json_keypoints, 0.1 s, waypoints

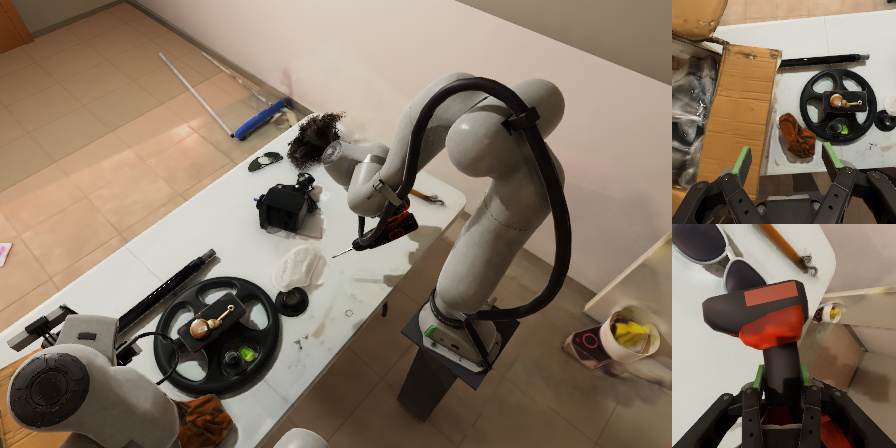R 295 -445 119, -36 -43 -83, -68 -49 54, 47. L 347 364 396, 46 2 -89, 0 -100 -2, 90. Camera -98 266 1125, 40 -45 -80, -75 -66 0
{"right": {"points": [338.0, -394.1, 218.4, 318.0, -428.6, 100.4, 272.7, -461.6, 136.6]}, "left": {"points": [291.7, 361.8, 502.9, 347.0, 308.5, 395.4, 347.1, 418.9, 397.4]}}

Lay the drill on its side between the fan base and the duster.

{"right": {"points": [333.9, -376.2, 211.5, 311.1, -423.0, 102.5, 288.9, -432.3, 114.5]}}
